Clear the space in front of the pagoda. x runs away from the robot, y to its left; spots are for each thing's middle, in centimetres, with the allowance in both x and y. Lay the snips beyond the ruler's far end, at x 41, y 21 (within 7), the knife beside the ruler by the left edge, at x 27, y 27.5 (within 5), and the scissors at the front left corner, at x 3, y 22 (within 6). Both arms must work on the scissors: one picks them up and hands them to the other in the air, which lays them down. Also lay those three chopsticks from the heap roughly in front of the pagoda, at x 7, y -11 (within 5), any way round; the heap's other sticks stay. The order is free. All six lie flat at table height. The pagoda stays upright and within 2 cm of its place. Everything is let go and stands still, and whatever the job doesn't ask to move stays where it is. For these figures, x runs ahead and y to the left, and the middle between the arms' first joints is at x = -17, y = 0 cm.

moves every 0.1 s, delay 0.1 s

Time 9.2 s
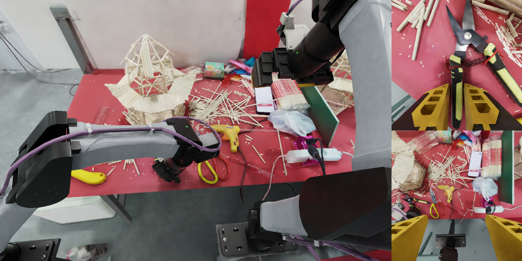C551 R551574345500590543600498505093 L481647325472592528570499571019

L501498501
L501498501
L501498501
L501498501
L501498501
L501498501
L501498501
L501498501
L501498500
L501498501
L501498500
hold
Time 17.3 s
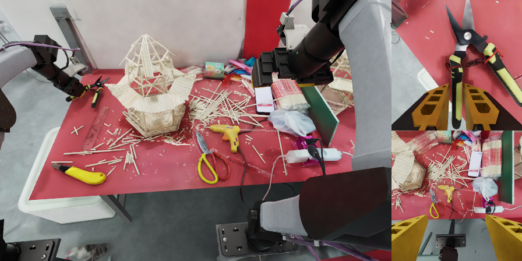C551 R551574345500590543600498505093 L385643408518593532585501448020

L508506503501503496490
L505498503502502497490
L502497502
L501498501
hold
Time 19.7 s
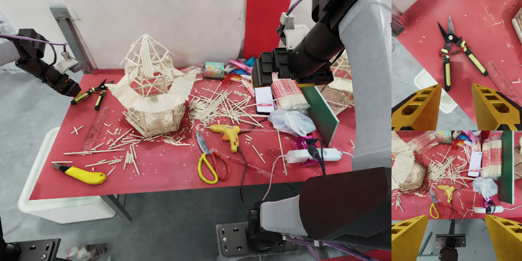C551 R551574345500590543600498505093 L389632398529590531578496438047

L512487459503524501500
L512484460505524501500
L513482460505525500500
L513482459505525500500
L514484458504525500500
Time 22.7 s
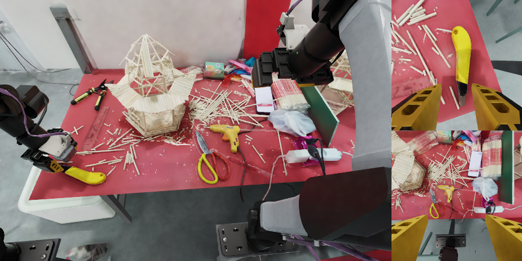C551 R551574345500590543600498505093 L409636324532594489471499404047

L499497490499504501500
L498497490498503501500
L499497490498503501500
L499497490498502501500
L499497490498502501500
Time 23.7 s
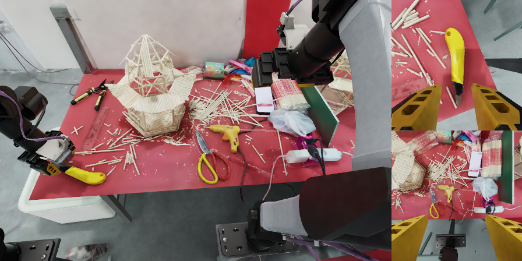C551 R551574345500590543600498505093 L409635321530594488467498406047

hold
hold
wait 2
L503508500
L506515499
L506515500
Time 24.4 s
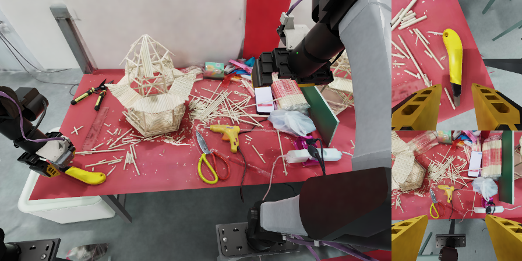C551 R551574345500590543600498505093 L409636320530594486467496406047

L504516506
L503516510503498499500
L502517510503498499500
L502515510
L502515509
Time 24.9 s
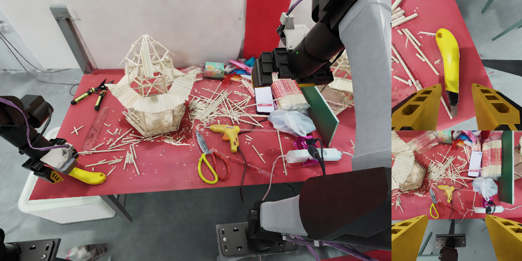C551 R551574345500590543600498505093 L410640318530594486466497406047

L502515509
L502516507
L502517507
L502515507
L502512507
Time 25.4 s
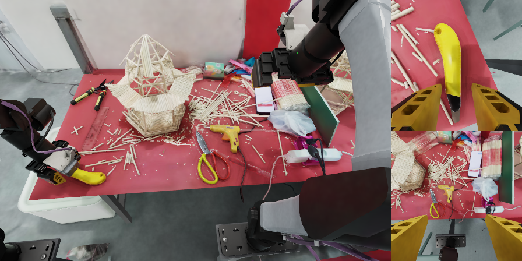C551 R551574345500590543600498505093 L410644318530594486466497406047

L502509507
L502508507
L502508506
L502506505
L502503504
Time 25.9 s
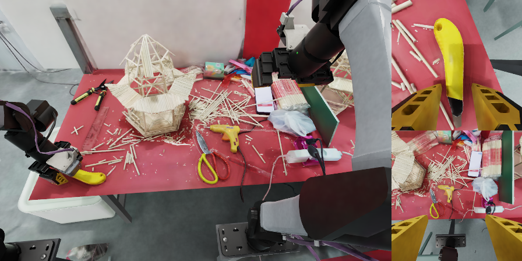C551 R551574345500590543600498505093 L410646319530594487467497406047

L502501502
hold
hold
hold
hold
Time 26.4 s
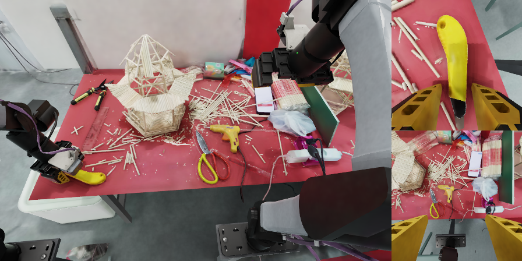C551 R551574345500590543600498505093 L410646320530595488467498405047

L501500499499500499460
L501500499499500499460
L501499499499500499470
L500499499499500499470
L500499499499500499470
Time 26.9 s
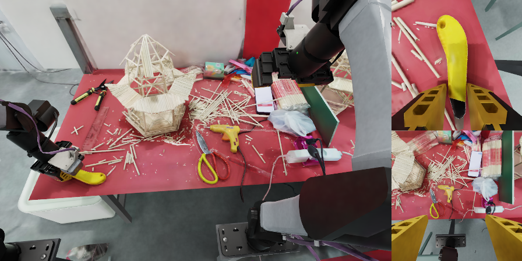C551 R551574345500590543600498505093 L410646320530595487467498405031

hold
hold
hold
hold
L500488499500497500490
L500476500500494500490
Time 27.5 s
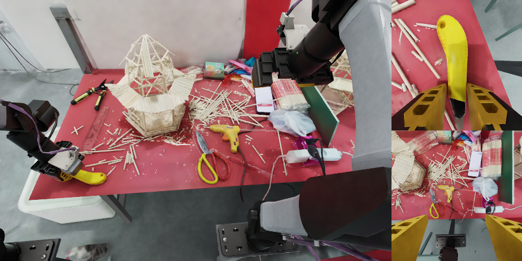C551 R551574345500590543600498505093 L411646320531594487468498405031

R495509497501499500495 L499462503500490501490
R491518494502498500495 L498450510503487500490
R485526491503497500492 L494453520504481500490
R483524492506497500495 L490463524503477500490
R483522495509497501493 L486478528501473501490
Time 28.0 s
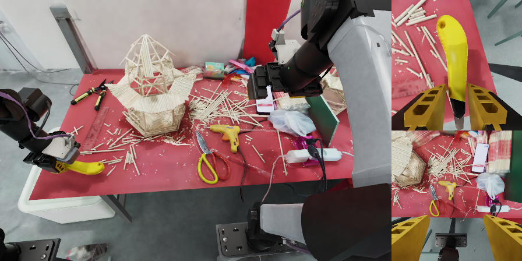C551 R548582341498591541600498509086 L410636323533594490479497402031

R485523498509498500495 L486486532501471501490
R485523499509499500492 L486492536501470500490
R485523500509499500494 L485495540502470500490
R486523499509500501492 L484496545504470501490
R486523499509500501495 L484494549506470501490
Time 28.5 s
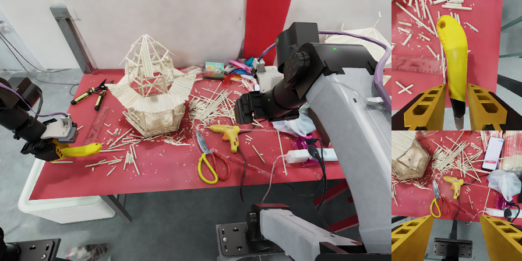C551 R541595336495589545599499515074 L405634332534594497513492401031

R486523499510500501493 L483493551507469502490
R485523499509499501495 L482494551507469502490
R485523499509500501492 L480494552507469503490
R485523500509500501494 L479494553508468504490
R485524500509500501492 L477493554508468504490
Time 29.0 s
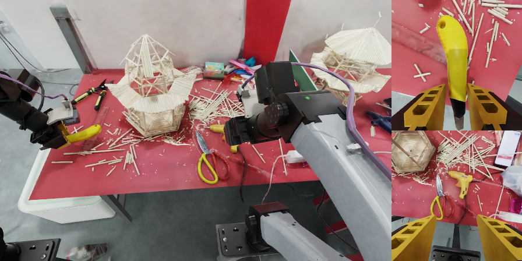C551 R534608331491587549598498520063 L402635344534594506545490411031

R486523500509501502495 L476492554508468505490
R486523500510501502492 L474492555508468505490
R486522500510501502495 L474492554508467505490
R485523500509501502492 L473492554508467506490
R485522501509502503495 L473491554508467506490
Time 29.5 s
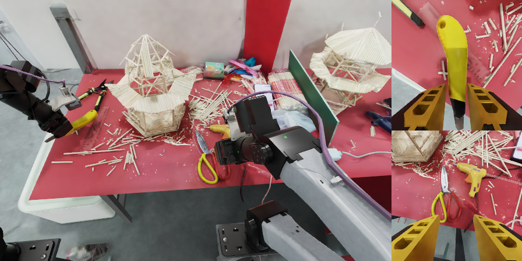C551 R528621327488585552597498526051 L397637357528595515573489433031

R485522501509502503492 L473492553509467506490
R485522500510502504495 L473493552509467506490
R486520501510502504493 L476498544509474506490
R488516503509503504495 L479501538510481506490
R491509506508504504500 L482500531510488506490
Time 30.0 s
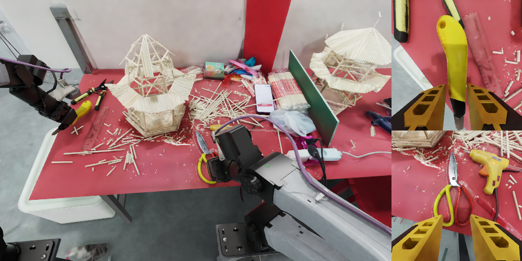C551 R521634322485582555595497530041 L392640368520596521591490459031

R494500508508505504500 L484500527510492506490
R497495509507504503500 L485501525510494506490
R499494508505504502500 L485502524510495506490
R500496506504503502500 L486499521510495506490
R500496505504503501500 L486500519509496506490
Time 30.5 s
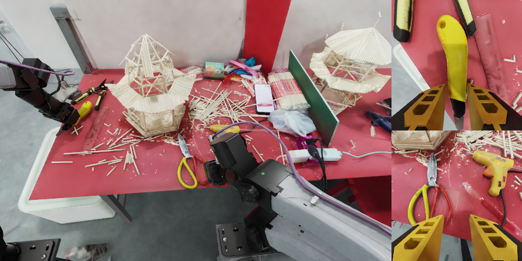C551 R519635323483579559596498529039 L391643371519596523593490464031

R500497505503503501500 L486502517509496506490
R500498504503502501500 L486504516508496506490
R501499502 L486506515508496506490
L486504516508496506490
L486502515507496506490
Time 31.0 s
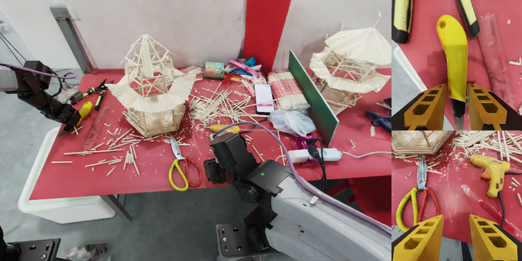C551 R519635324484578561596498527039 L391645372518595525593491464031

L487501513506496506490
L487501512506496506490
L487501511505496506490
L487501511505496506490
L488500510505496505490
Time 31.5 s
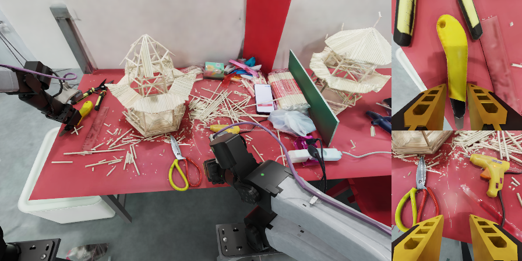C551 R520635324484578561596498527039 L391646373517595527593493465031

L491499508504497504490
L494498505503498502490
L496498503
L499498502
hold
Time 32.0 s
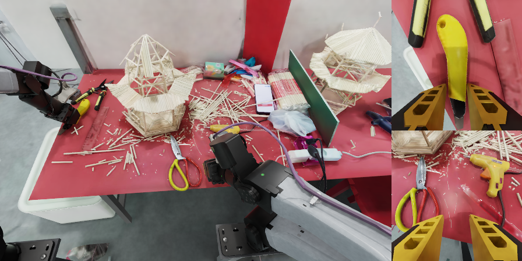C551 R520635324484577561596498527039 L388646375512594530595498468031

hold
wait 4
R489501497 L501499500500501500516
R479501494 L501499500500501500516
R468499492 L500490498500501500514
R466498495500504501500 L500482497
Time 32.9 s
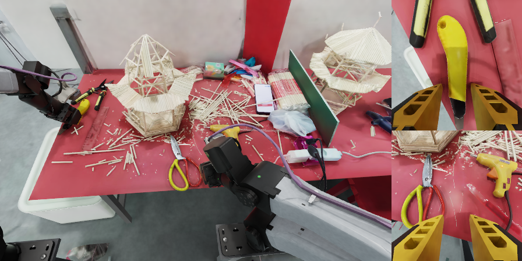C551 R515636321482578560595498531039 L388646376512594531595498468045

R475491502502507502500 L500481497
R475484507504508505500 L499473495
R475484507505508505500 L499466496
R474485504504506505500 L499460498
R477487504504505504500 L499459500504501500500
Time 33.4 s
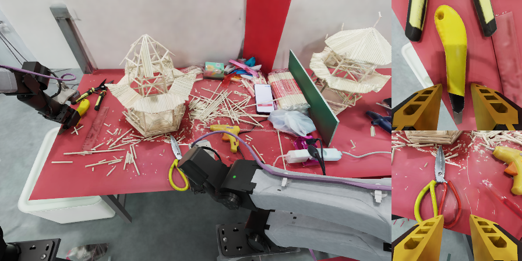C551 R506638318484580558595496531039 L387646373512595527595497468045

R482489505503505503500 L499461501504501500500
R484489505503504503500 L500466499
R483488505503504503500 L500468499
R484489504503503503500 L501469499
R484490503503503502500 L500468500503502500500
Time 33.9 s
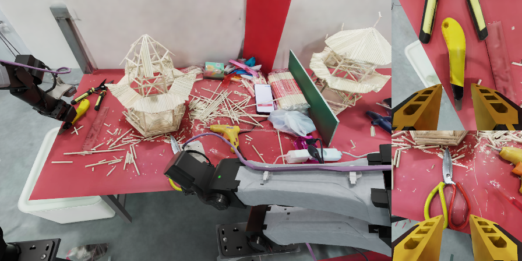C551 R501638317485580558596496529039 L387640373512595528595497469045

R485490503503503502500 L500467500503502500500
R486490504503503502500 L500468500503502500500
R489490505503503502500 L501471500503502500500
R492491505502502502500 L502474501504502500500
R493491505502502501500 L502475501504502500500
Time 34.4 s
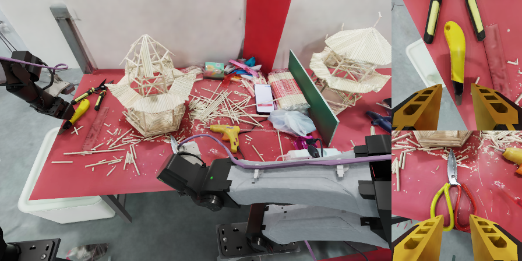C551 R498638317485579559596497528039 L386637373512595528595497469045

R493491505 L502475501504502500500
R493491505 L502476501503502500500
R495494503 L502478502503502500500
R499498501 L501486502503502500500
L502496499
